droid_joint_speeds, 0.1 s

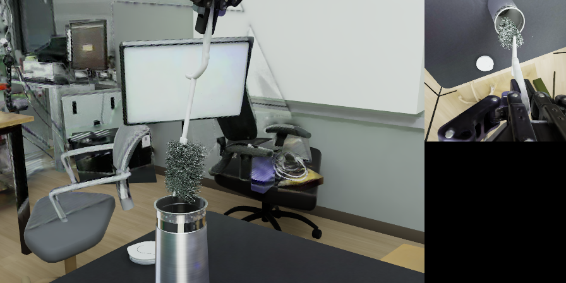R joints -10 -11 -12 -106 5 114 -4, 542 -211 504, 30 -1 -95, 35 93 10, 12. Camera 96 343 513, 60 -76 -25, -79 -62 0

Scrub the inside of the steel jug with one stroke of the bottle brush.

[0.00, 0.00, 0.00, -0.35, 0.01, 0.35, -0.04, 1.00]
